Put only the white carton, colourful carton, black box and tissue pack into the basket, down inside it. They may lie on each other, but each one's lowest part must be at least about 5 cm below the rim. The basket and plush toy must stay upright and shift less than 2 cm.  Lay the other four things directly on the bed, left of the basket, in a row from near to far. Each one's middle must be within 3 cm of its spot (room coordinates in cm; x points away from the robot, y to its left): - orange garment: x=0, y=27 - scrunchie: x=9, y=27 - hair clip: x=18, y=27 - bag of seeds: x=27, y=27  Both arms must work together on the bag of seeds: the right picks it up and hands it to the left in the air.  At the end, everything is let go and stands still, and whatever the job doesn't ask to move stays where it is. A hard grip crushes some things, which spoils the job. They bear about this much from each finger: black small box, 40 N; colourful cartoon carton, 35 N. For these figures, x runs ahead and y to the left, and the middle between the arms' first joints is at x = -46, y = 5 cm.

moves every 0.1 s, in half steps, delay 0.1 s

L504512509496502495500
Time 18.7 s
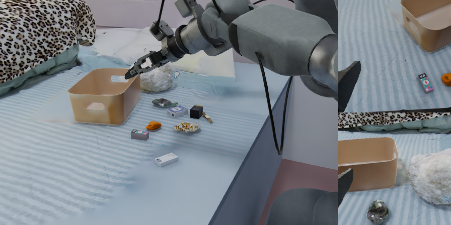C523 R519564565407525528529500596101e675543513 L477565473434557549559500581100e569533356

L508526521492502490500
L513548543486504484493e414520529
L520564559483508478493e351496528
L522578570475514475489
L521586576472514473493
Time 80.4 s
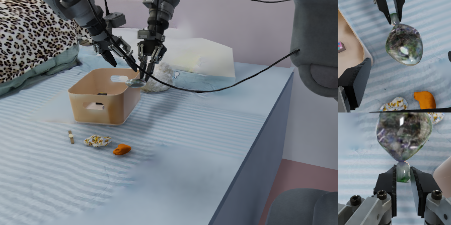C523 R480583510477584451410500543017e567479589 L469568495538584540574498433081e490479395

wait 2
L504514505
L511530512
L525552520
L534564528499500497500
L532556525
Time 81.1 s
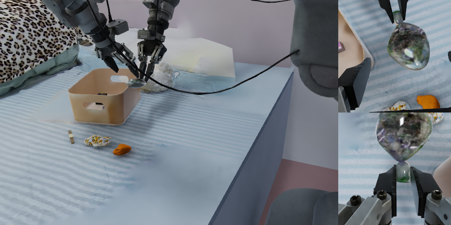C523 R480583510477584451410500543017e567479589 L471575498537584540575499434081e489480396

L526546519
L516526512
L510516506
L503506502500500500460
L503504502500500500460
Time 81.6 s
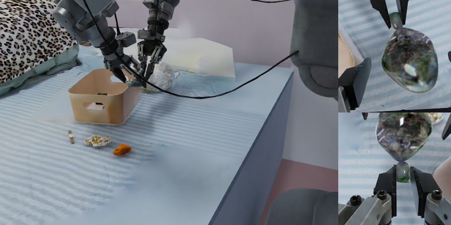C523 R480583510477584451410500543017e567479589 L475582501538584540575498434076e489484399

L502502501500500500460
L503502499500500500460
L503502499500500500460
L503502499500500500460
L503502499500500500460
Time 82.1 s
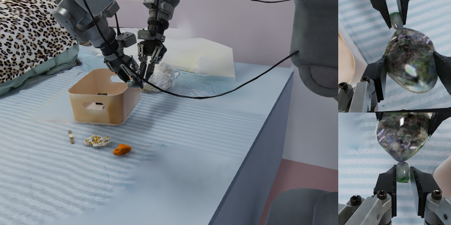C523 R480583510477584451410500543017e567479589 L475583501537584540575499434047e489484399

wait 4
R500500500500500500524
R500498500500500500524
R500498500500500500520
R500500500500500500506
R506486509 L497498501
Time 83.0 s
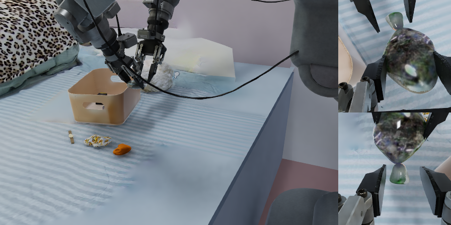C523 R480583510477584451410500543039e568478589 L476583501537584540575498434047e489484399

R512470519
R526444545
R539426559
R554430572 L479498499500492500490
R566444572 L460498496500484500490
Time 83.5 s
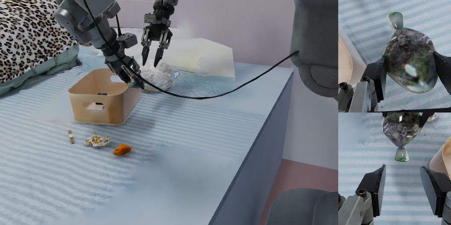C523 R485571519477584451410500543039e577472594 L475583501537584540576498435047e489484399

R560470556 L420498493502468501490
R543484536 L393500490504454500490
R527496514 L371502484504446500490
R510500506 L364502479504444500490
L361502482503442502490e507530488
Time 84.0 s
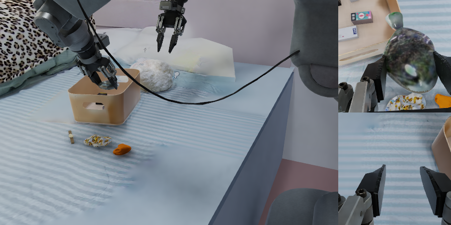C523 R496564529477584451410500543039e591467600 L451583499520582553593500465047e490486396

L359504481503442502490e506536494
L366518488506442501490
L369534491504442500490
L398576500506444499490
L419604509504442500490
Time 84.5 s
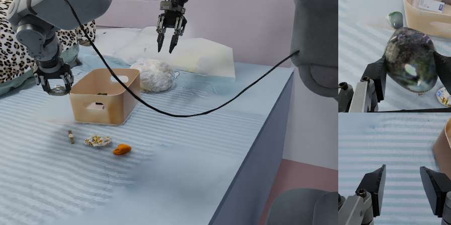C523 R496565529477584451410500543039e591467600 L417587496489580558599502516047e491495397

L459630510504444498490
L483630520504448498490
L499606516502468497490
L505578515502484497490
L492546505502492501490
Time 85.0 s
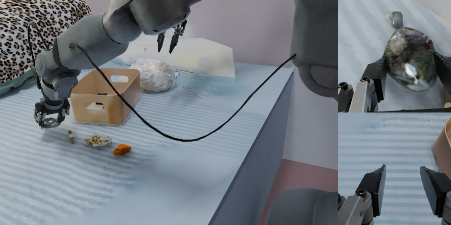C523 R496565529477584451410500543039e591467600 L407614499467579551584501554047e494512406

L496534502
L498518503
L501508503
hold
L503502502
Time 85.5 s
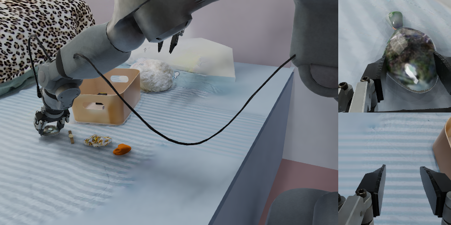C523 R496565529477584451410500543039e591467600 L406619499465579551583501556047e495516410

L503502502
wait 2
L502500501500500500521
L502500501500500500521
L500498500500500500518
L498498499500500500506
L498484499
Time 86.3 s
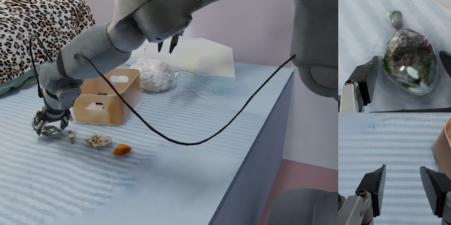C523 R496565529477584451410500543039e591467600 L407619500465578551583501556066e495515410

L499470497
L497438501
L497414505
L496400510
L498400511
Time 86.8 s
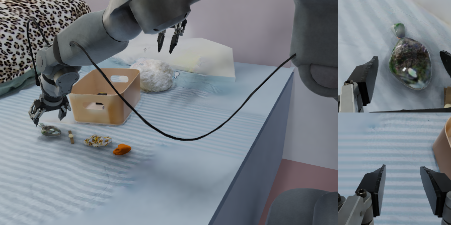C523 R496565529477584451410500543039e591467600 L406608498465579550583501556066e494510404

L501424510
L499442509
L501472506
L499486502
L500496500
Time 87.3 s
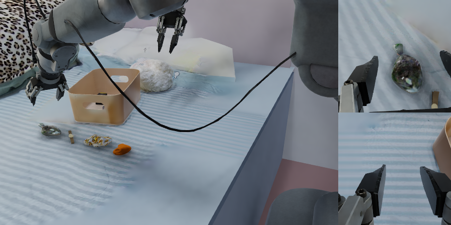C523 R496565529477584451410500543039e591467600 L407595499465579551583501556066e493504399

hold
hold
hold
hold
hold
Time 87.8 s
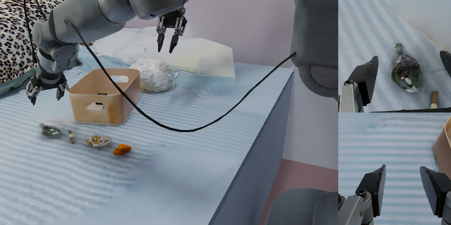C523 R496565529477584451410500543039e591467600 L407594499465579551583501556066e493504398

hold
hold
hold
hold
hold
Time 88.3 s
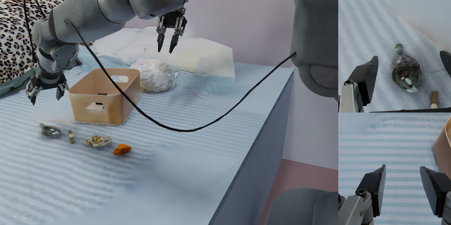C523 R496565529477584451410500543039e591467600 L406594499465578551583501556066e493504398

hold
hold
hold
hold
hold
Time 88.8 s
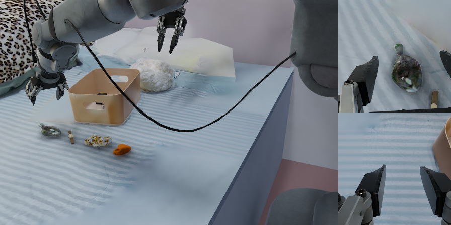C523 R496565529477584451410500543039e591467600 L406594499465578551583501556066e493504398

done
